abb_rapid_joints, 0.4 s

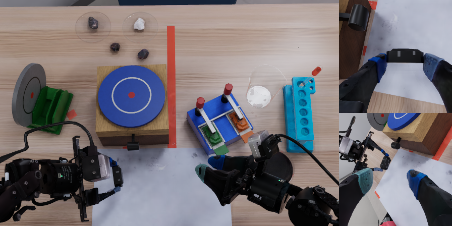R joints -9 52 -38 99 71 25 -6, 218 -58 154, 47 83 -32, 50 -54 -67, 44. L joints -17 -53 60 75 -8 -36 -18, 217 119 62, 16 -74 -65, -99 -16 -6, 44. Camera 29 10 901, 36 0 -93, -1 -100 0
T_ROB_R: MoveAbsJ [-8.8,52.5,-37.7,98.7,70.5,25.4,-5.8], vmax, fine, tool0;
T_ROB_R: g_MoveTo 43.5;
T_ROB_L: MoveAbsJ [-16.7,-53.4,59.8,75.0,-7.8,-36.2,-18.2], vmax, fine, tool0;
T_ROB_L: g_MoveTo 43.8;

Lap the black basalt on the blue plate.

T_ROB_R: MoveAbsJ [-6.4,49.1,-38.9,97.1,69.3,24.0,-7.1], vmax, fine, tool0;
T_ROB_R: g_MoveTo 44.5;
T_ROB_L: MoveAbsJ [-8.0,-47.7,58.5,82.1,-10.3,-12.1,-35.2], vmax, fine, tool0;
T_ROB_L: g_MoveTo 0.0;
